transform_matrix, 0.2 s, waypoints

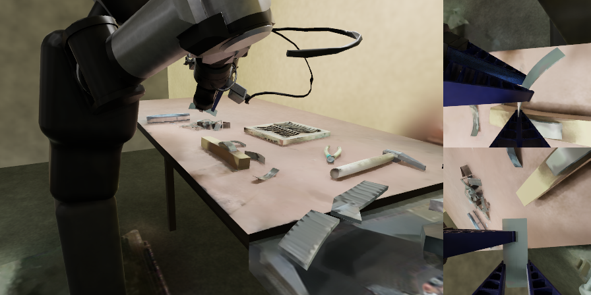R 297 -2 163, 29 71 -65, -55 -43 -72, 22. L 326 -6 156, -53 -43 -73, -3 87 -49, 1. Camera -108 -840 328, 47 83 -30, 87 -49 0
right matrix: 0.785 -0.548 0.289 0.297 -0.561 -0.431 0.707 -0.002 -0.263 -0.717 -0.646 0.163; gripper: 0.022
left matrix: -0.846 -0.031 -0.532 0.326 0.241 0.868 -0.433 -0.006 0.476 -0.495 -0.727 0.156; gripper: 0.001

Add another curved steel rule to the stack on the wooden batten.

right matrix: 0.786 -0.547 0.288 0.297 -0.559 -0.428 0.710 -0.001 -0.265 -0.719 -0.642 0.162; gripper: 0.000
left matrix: -0.850 -0.023 -0.527 0.325 0.240 0.872 -0.426 -0.006 0.470 -0.489 -0.735 0.156; gripper: 0.016
